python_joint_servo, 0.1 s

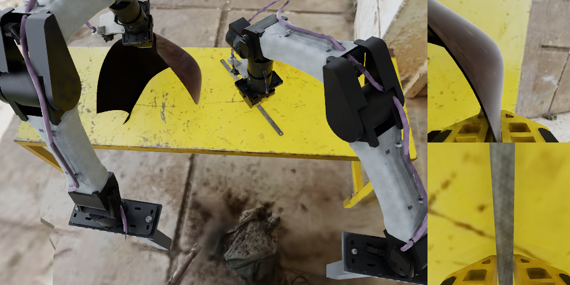R joints 42 142 118 -65 0 2, 353 14 14, 1 2 -100, 64 -77 0, 12. L joints -1 108 90 -52 -4 -100, 434 313 137, 33 7 -94, 93 16 34, 5. Camera -109 -9 704, 42 15 -89, 17 -98 -9
right.servo_j([0.739, 2.470, 2.057, -1.142, -0.003, 0.044])
right.gripper.move(0.012)
left.servo_j([-0.015, 1.888, 1.568, -0.913, -0.075, -1.753])
left.gripper.move(0.005)

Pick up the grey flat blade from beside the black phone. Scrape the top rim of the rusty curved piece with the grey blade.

right.servo_j([0.739, 2.472, 2.066, -1.151, -0.003, 0.044])
right.gripper.move(0.045)
left.servo_j([-0.015, 1.890, 1.569, -0.907, -0.075, -1.753])
left.gripper.move(0.036)
